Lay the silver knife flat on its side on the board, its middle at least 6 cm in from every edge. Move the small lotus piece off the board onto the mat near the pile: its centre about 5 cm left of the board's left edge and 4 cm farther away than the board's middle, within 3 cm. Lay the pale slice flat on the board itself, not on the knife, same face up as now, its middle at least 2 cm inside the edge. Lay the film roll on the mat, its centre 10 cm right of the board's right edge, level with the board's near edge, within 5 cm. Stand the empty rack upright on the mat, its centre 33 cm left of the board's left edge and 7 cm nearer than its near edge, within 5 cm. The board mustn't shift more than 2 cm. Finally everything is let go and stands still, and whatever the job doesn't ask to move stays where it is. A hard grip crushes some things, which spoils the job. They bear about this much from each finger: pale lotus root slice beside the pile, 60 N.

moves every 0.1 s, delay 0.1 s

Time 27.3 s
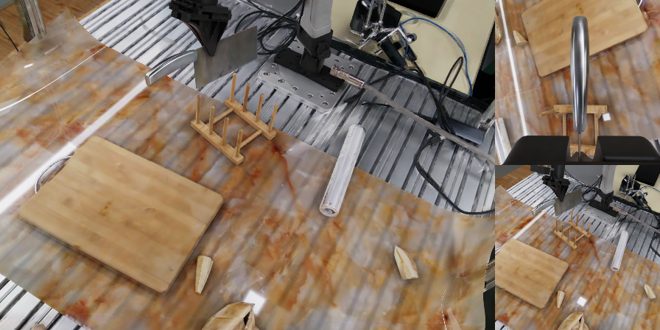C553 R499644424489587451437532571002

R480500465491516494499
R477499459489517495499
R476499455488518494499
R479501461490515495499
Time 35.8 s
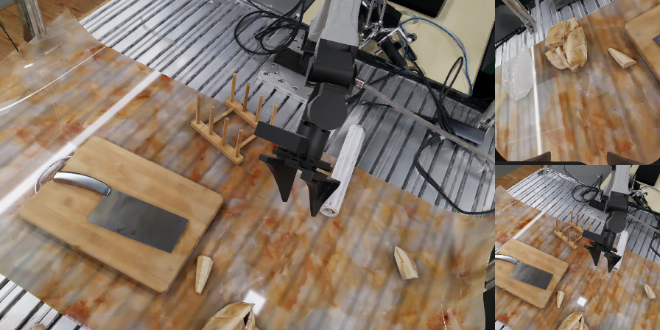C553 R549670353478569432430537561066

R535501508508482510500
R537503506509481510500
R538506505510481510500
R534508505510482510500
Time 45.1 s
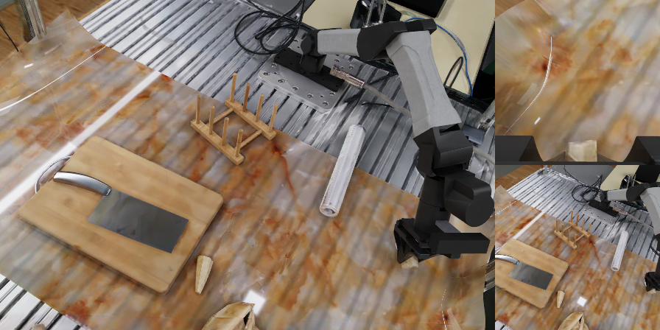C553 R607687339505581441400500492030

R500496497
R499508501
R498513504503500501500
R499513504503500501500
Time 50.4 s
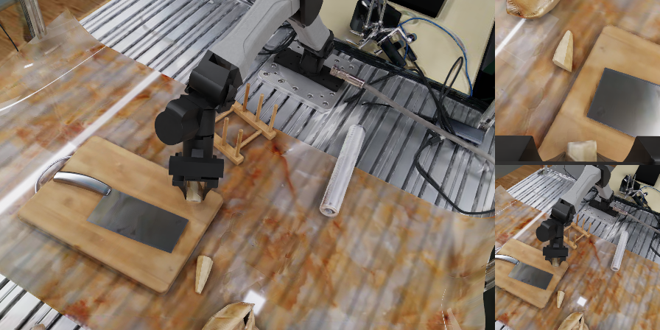C553 R497691367502583445400500497030

R497498490495495501500
R496500490495496501500
R495501490495496501500
R494499490494497501500
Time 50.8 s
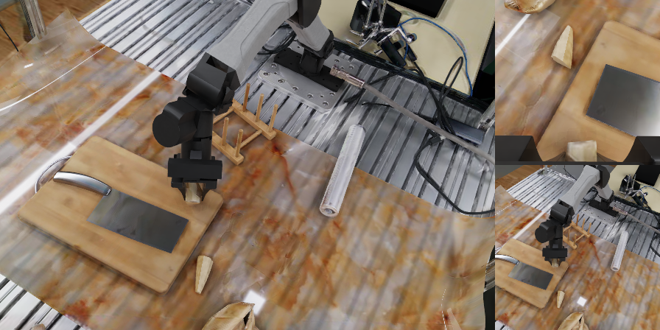C553 R497693368503584446400501496030

R494499490494497502500
R494499489494497502500
R494498489494497502500
R496498490494497502500
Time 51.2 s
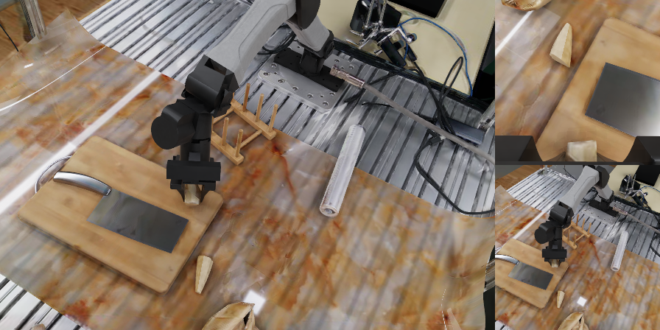C553 R497694367503584445400501496030

R496497490494497502500
R496497490494497502500
R496497490494497502500
R496497490494497502500
R496497491495497501500
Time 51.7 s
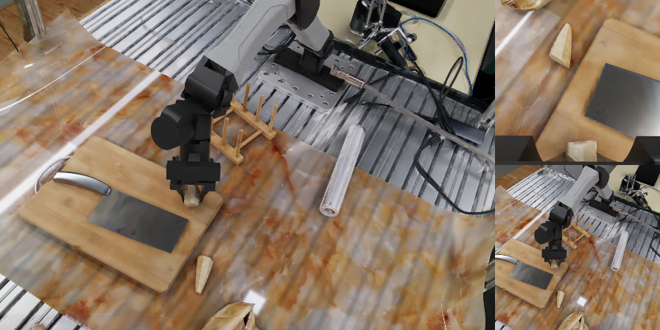C553 R497694367503583445400501495030

R497497492495497501500
R498498494497498501500
R498498497
hold
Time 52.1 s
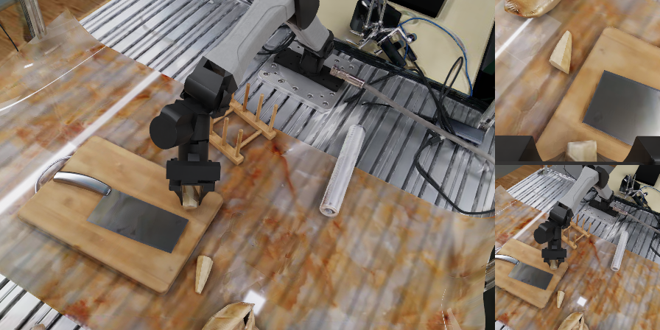C553 R496693365503581441400499493030

hold
hold
hold
R500500500500500500527
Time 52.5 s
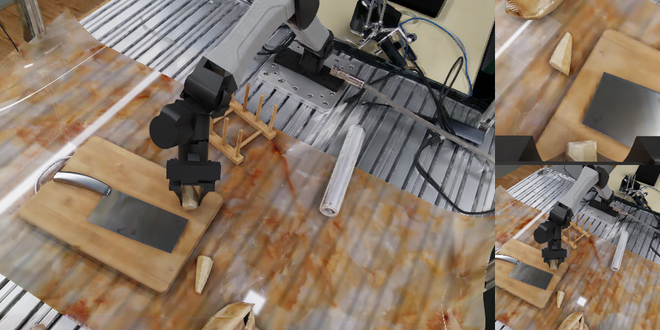C553 R496693365504581441400499493034

R500500500500500500527
R500500500500500500518
hold
hold
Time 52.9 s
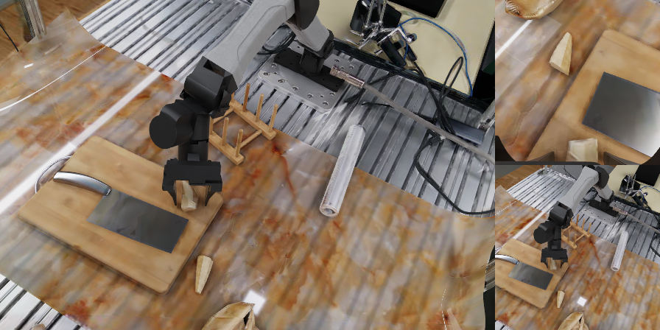C553 R496693365504581441400499493056

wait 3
R500480503
R500460505
R500442514501498500500
R500427520500495501500
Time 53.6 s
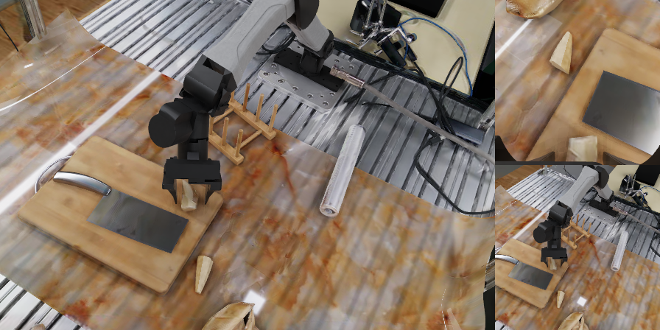C553 R495690366504581442400500493056

R502433533500489502500
R504441544501485503500
R506450548501482503500
R508459549502480503500
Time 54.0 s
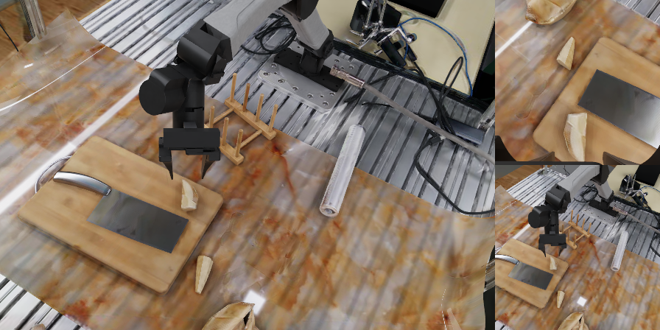C553 R492675376509582443402497481056

R511466550503479503500
R514470549503479503500
R515470551503478503500
R515469552502477503500
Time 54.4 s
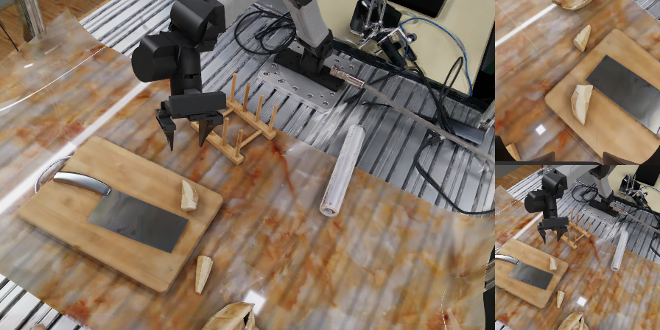C553 R492671388515583447406495465056

R515470549502478503500
R517474550501477502500
R519478548500477502500
R521480545499479501500
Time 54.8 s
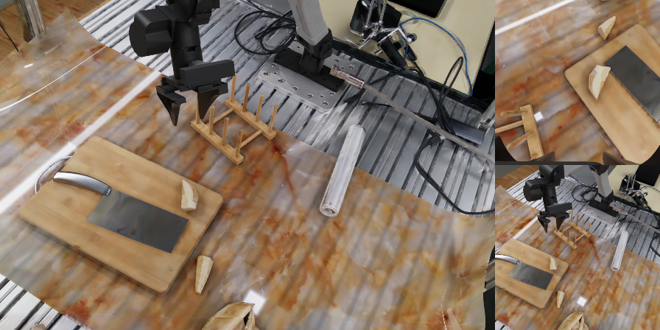C553 R492667401523585452415493447056

R519481532499484501500
R518484525498486501500
R519487520497487501500
R519489520497488500500
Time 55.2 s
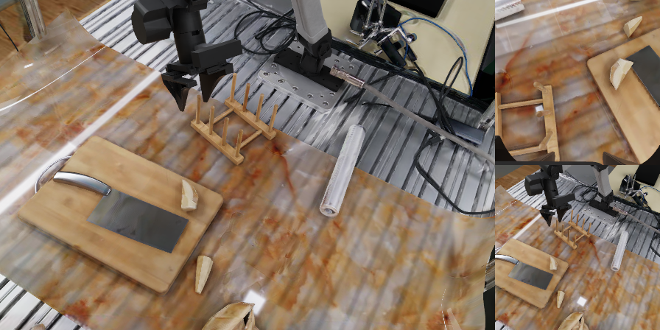C553 R495666409530584455424493436056

R516488519497490501500
R513486516497492502500
R513486514497493502500
R513485512497494501500
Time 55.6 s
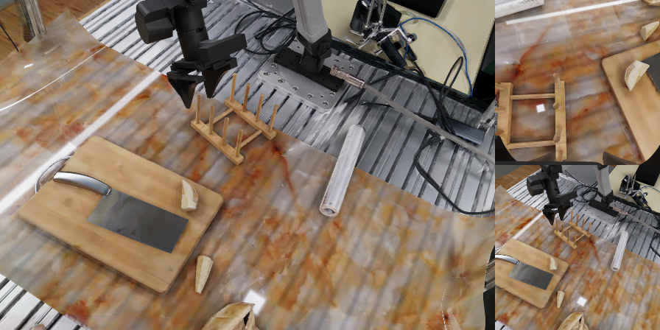C553 R496668414534583456429491430056

R513486513497494501500
R513487513497494501500
R512486511498496501500
R511484508498497501500
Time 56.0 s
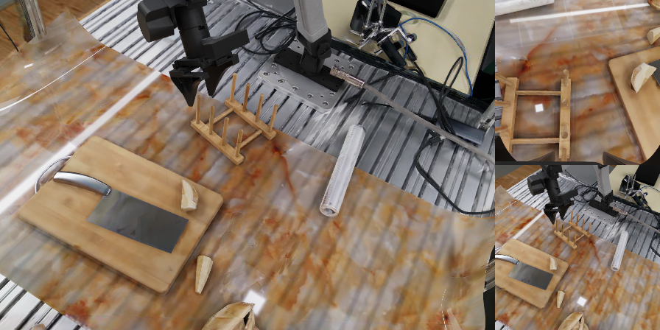C553 R497669416536583456432490427056

R510483505
R510483505
R510484505
R510484505
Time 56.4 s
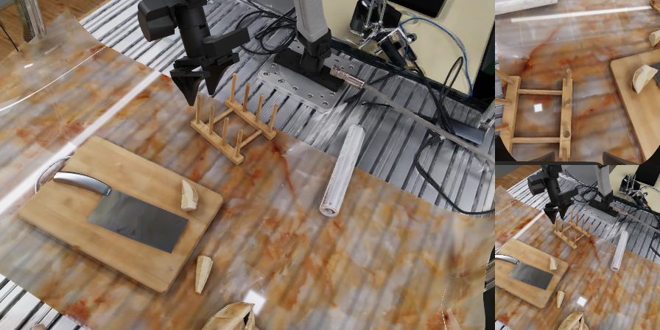C553 R498667416536582456433489426056

R509486505
R506491503
R503498502
R501503501
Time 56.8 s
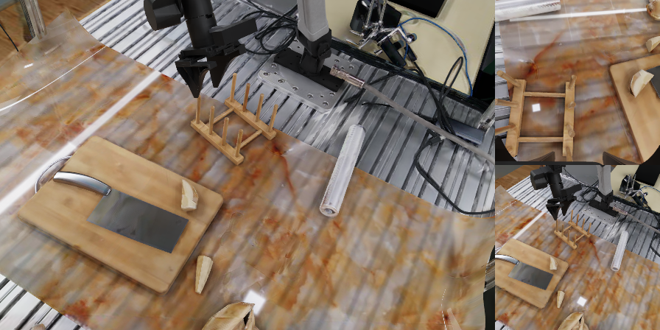C553 R500664417535582455434488426056

R500504500
R499503499
R499503499
R498502499
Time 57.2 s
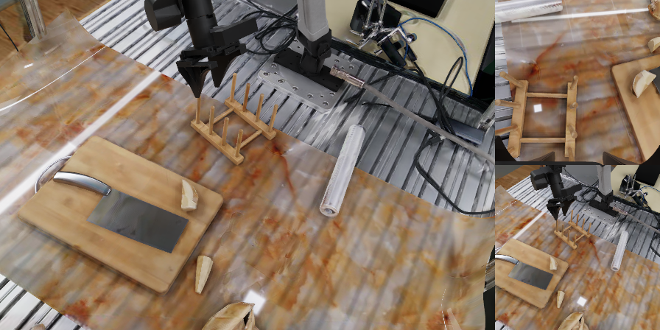C553 R500664417536582455434488426056

R498502499
R498502499
R498502499
R499502499
R499502499
R499502500
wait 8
R506512495503501497500
R512523490505502494500
R515530488507502492500
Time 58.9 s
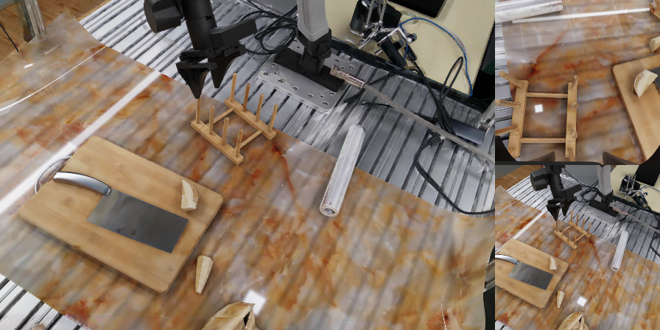C553 R501666417537582457433491426056

R512531489506502494500
R506526491503502497500
R501520494501503500500
R498517494500503501500
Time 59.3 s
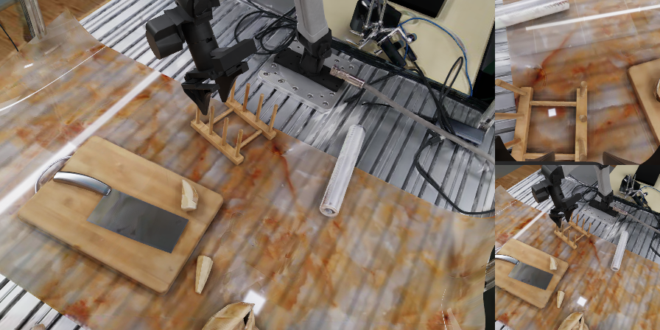C553 R505676416543581461433501426056

R498513493
R498512493500502502484
R498512494500501502484
R499512494500501501495
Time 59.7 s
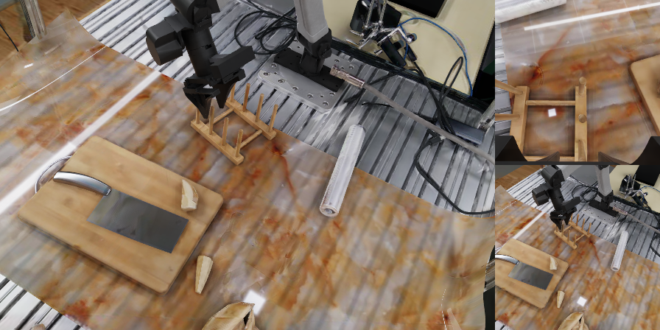C553 R504679415543581460432500427038

R499513495500501501506
R499512495
R500509495
R499506495
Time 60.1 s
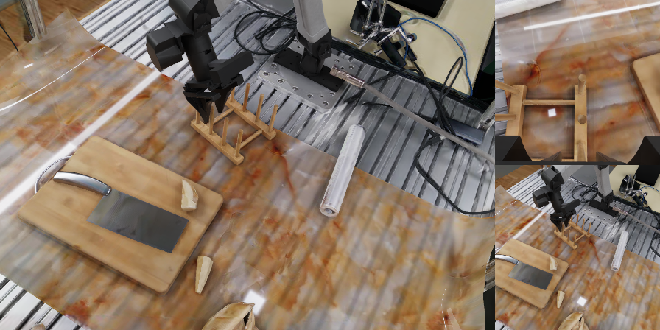C553 R504681415543581461432500427040

R500504495
R500503496
R501504496
R501503496
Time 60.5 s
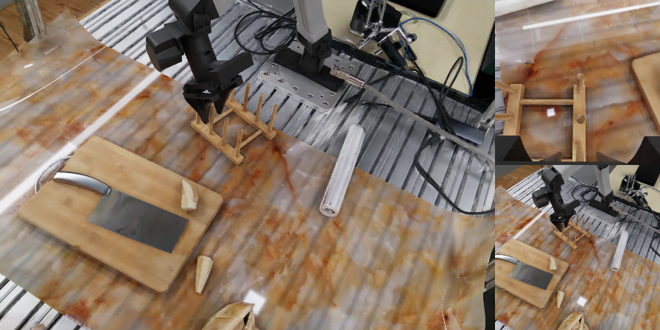C553 R504681415542581460432500427040

R501503497
R500501498
hold
hold
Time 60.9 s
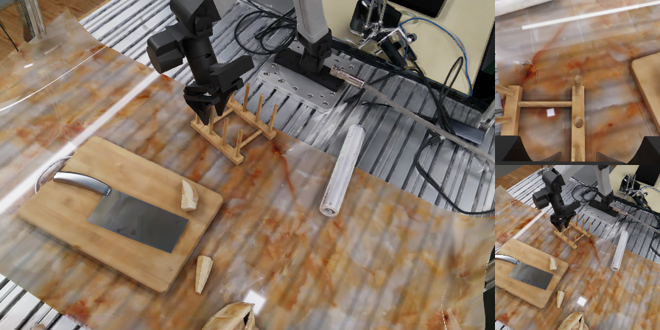C553 R504682414542582460431499427040

hold
hold
R500500501500500500460
R500500500500500500460
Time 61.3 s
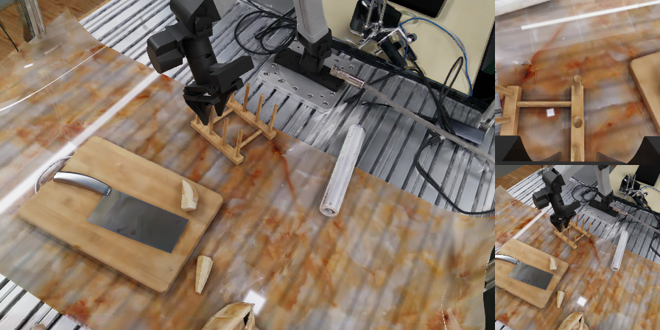C553 R504682414542582460431499427017

R500500500500500500474
R500500501500500500493
R500500501500500500493
R500500500500500500493
R501485501
R501470501
R500470500
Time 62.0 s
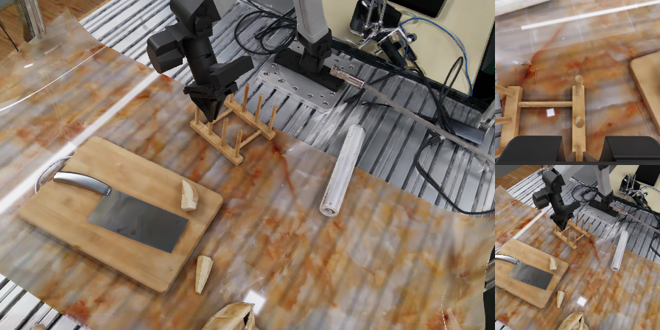C553 R504681414542582460431500428007

R500474500
R503483502
R504486503
R503486503
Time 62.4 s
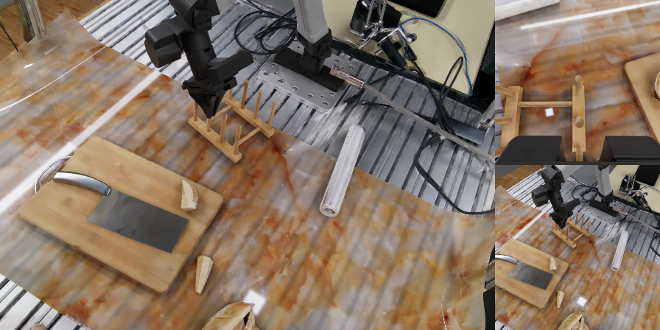C553 R503678414541582460431499428007

R503486502
R501487501
R500489500
R500491500
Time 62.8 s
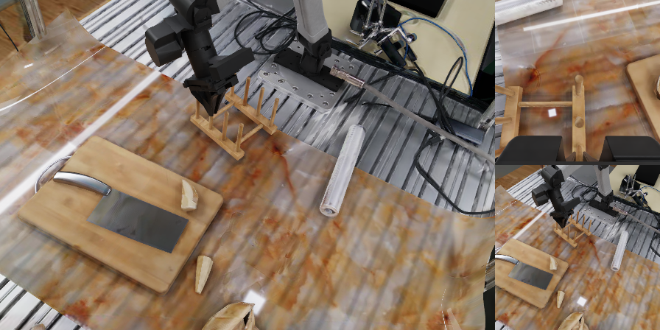C553 R504676414542582460431501428007

R500493500
R499495500
R499497499
hold
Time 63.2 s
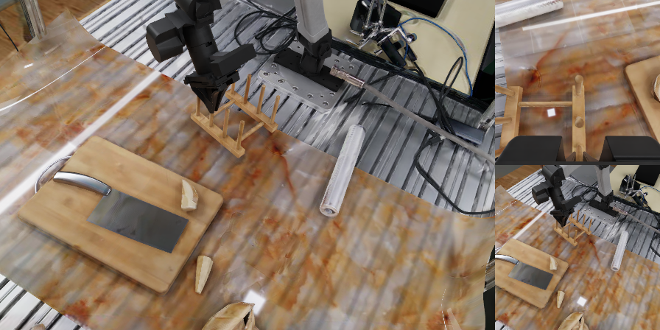C553 R504675414542582460431500428007

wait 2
R500477495496500505493
R502454490493500509493
R510445474494501510493
R519447460496502508493
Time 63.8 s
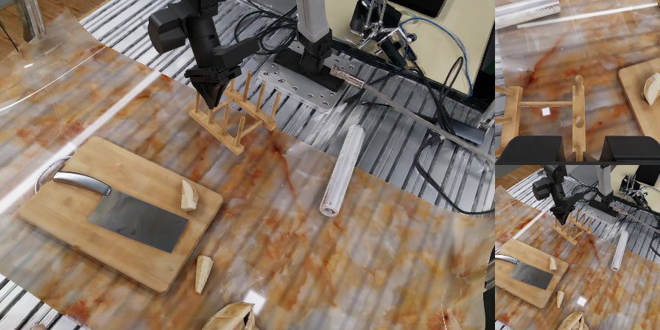C553 R505661409534582454432487428007

R525473456502503502493
R526497461508505497493
R520512467511508495493
R509519478511508495493
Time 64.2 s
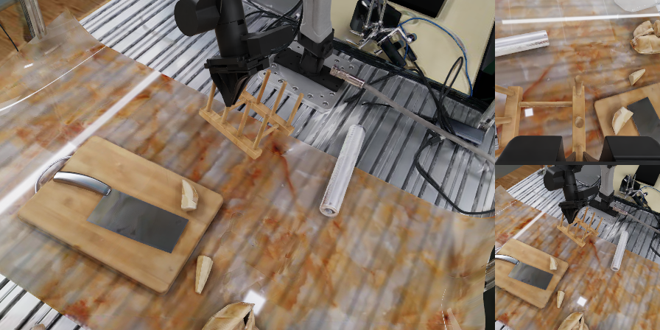C553 R514652394532582453433485427007

R510523478511508496493
R512522475511507497493
R516519467510507498493
R513518472508505498493
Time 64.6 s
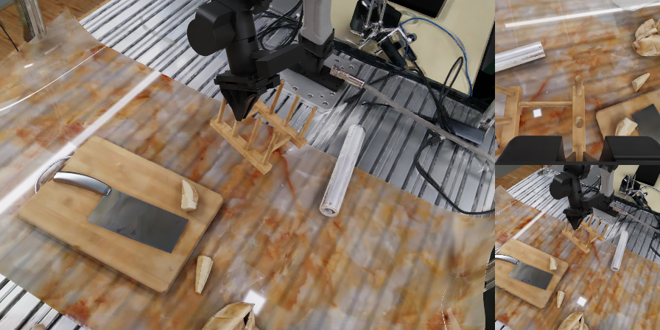C553 R519653387532584457430490429007

R516520475508506497493
R516520475508507497493
R519520469507507498493
R516520474506505499493
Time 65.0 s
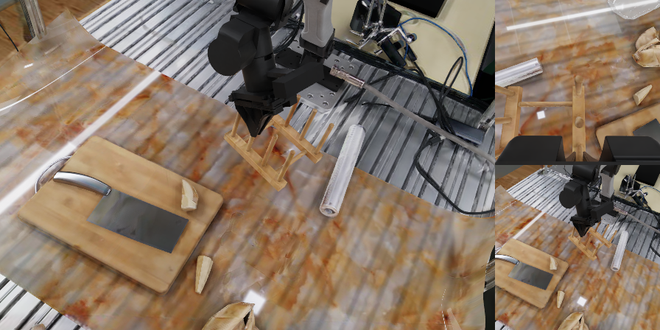C553 R528653377532585459428494431007

R520521474506505498493
R519520472505506499493
R522520466504507499493
R516520472503506500493
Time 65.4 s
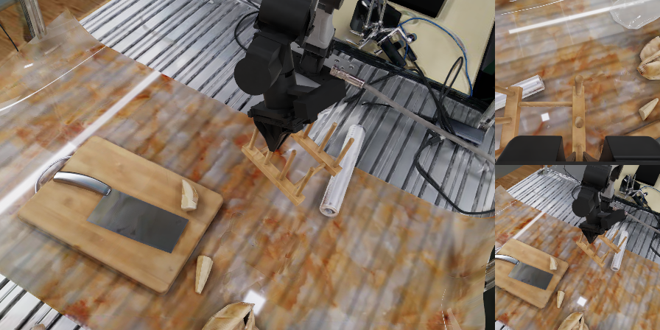C553 R537653370533586460426497433007

R520520472502505499493
R521520471501506499493
R525519466500506500493
R518520469500505500493
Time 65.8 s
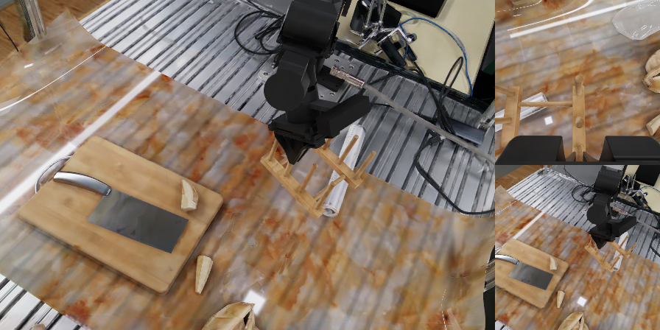C553 R544653366533585459424498434007

R522520469500505500493
R523520470499506499493
R527520467498507499493
R521520471499506499493
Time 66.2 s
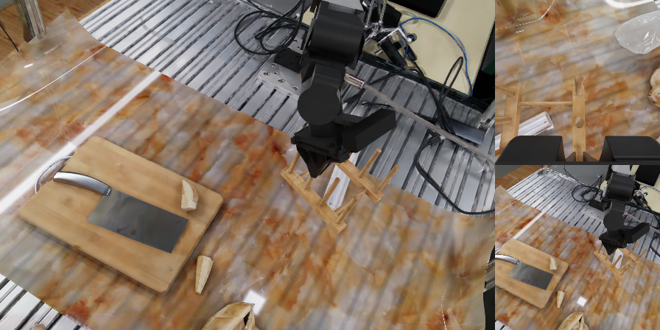C553 R555653359533584456423497436007

R524523471499505499493
R526525470499506499493
R530525467498506499493
R523524471498505499493
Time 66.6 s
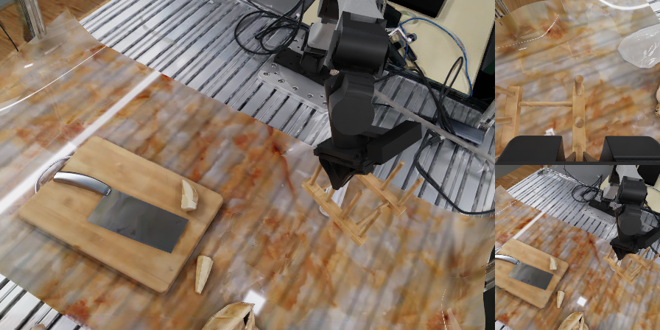C553 R564654354533582454421497438007

R523532472499505499493
R521539472499506499493
R524546471500506499493
R518546477502505499493
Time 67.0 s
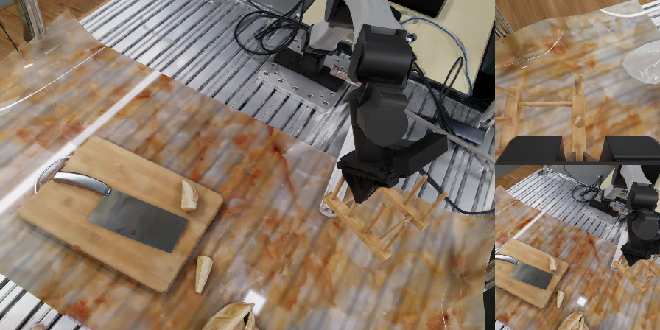C553 R574658348534580451420497440007

R515552481503504500493
R508555485503504500493
R504557487503504500493
R503553487503503501493
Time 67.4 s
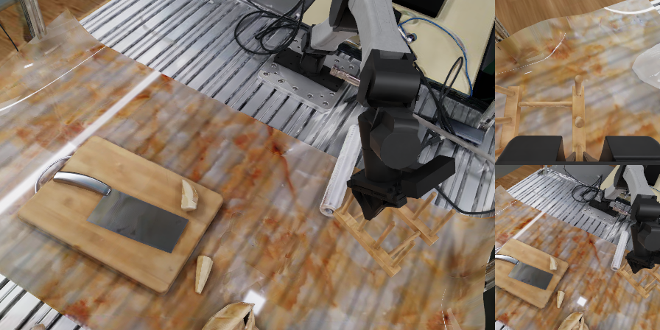C553 R578667347534581452419500442007

R503544486502503501493
R504541486
R504540489
R503541491
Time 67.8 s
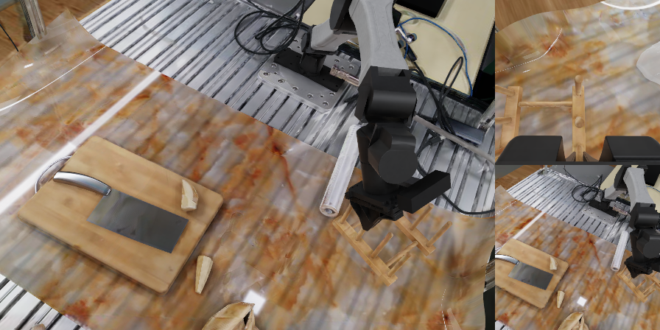C553 R579670344534580451418499442007

R502542492503501501493
R502542493503501501493
R502540494503501501493
R501540495504501501493
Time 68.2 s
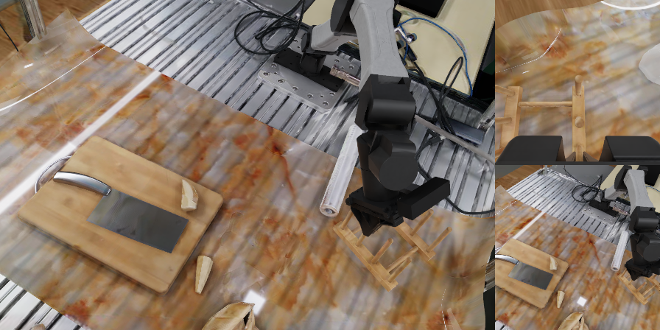C553 R580673343534580451418499442007

R500539495503501501493
R500538496503501501493
R499535496503502501493
R500532496503501501493
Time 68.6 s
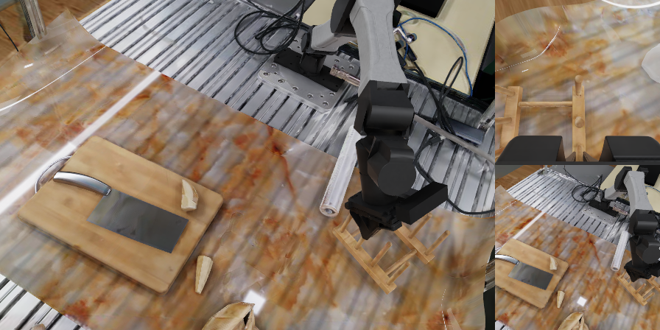C553 R580675343534580451418499442007

R500530496503501501493
R499531496503501501493
R499531497503501501493
R499528498503501501493
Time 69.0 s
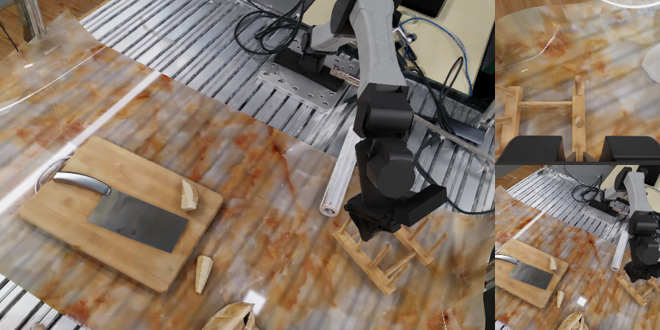C553 R580678342533580451418499443007

R500519500503501501493
R500506499
R500502499
R500502499
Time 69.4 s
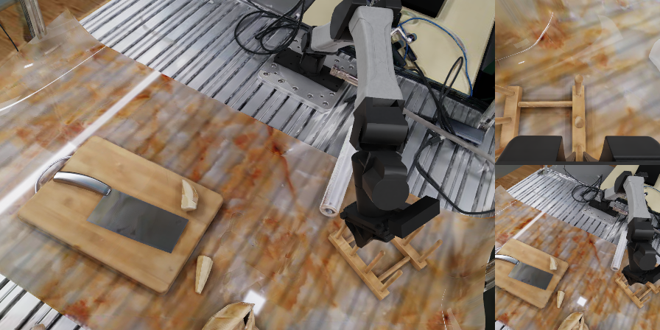C553 R580682342533582453418500443007

R500502499
R500502499
R500502500
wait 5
R500502500500500500530
R500502500500500500530
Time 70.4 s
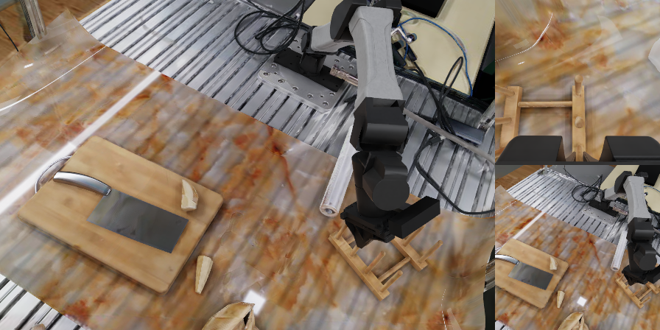C553 R580683342533582452418500443021

R500501500500500500525
R500497502
R499492501
R499492501
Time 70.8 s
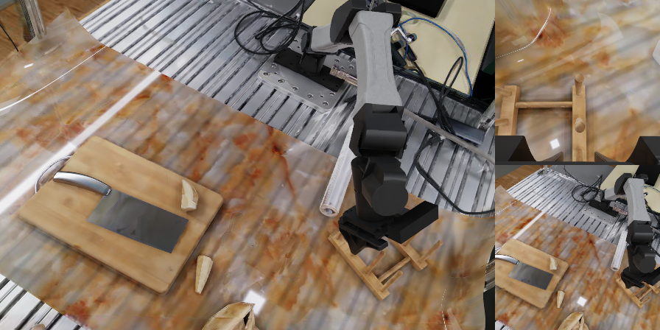C553 R580684342533582453418500443036

R499492501
R499493501
R499473502498500500500
R499453502496500500500
R499435507495502499500
R499418509492503499500
R500424522490509499513
